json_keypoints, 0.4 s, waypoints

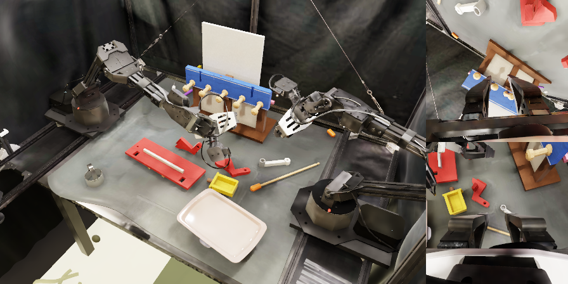R 64 -266 214, 18 55 -82, 96 -28 2, 24. L 93 -88 142, 78 -14 -61, -27 80 -53, 33. Camera -682 -461 855, 64 36 -68, 49 -87 0
{"right": {"points": [42.3, -332.2, 312.0, 43.2, -260.0, 213.6, 85.2, -272.4, 214.7]}, "left": {"points": [-0.8, -71.1, 214.7, 85.8, -67.0, 127.6, 100.1, -109.7, 156.0]}}

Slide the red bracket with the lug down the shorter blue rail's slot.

{"right": {"points": [42.0, -333.0, 311.9, 42.3, -260.5, 213.7, 85.3, -273.2, 214.7]}, "left": {"points": [-4.0, -114.8, 211.9, 59.9, -117.8, 106.8, 51.0, -170.1, 116.8]}}
